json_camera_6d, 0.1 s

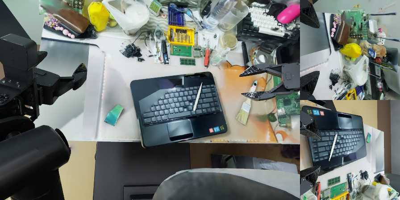R 319 -53 673, -88 11 47, 0 -97 23, 61. L -229 -116 534, 10 -61 78, 95 29 11, 92. Camera 707, 20 -22 -95
{"right": {"position": [0.319, -0.053, 0.673], "rotation": [-0.478, -0.206, -0.854, 0.004, -0.973, 0.233], "gripper": 0.061}, "left": {"position": [-0.229, -0.116, 0.534], "rotation": [0.295, -0.735, -0.610, 0.950, 0.292, 0.107], "gripper": 0.092}}

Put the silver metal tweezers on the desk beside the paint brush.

{"right": {"position": [0.303, -0.051, 0.677], "rotation": [-0.478, -0.095, -0.873, -0.169, -0.966, 0.198], "gripper": 0.060}, "left": {"position": [-0.229, -0.116, 0.534], "rotation": [0.295, -0.735, -0.610, 0.950, 0.292, 0.107], "gripper": 0.092}}
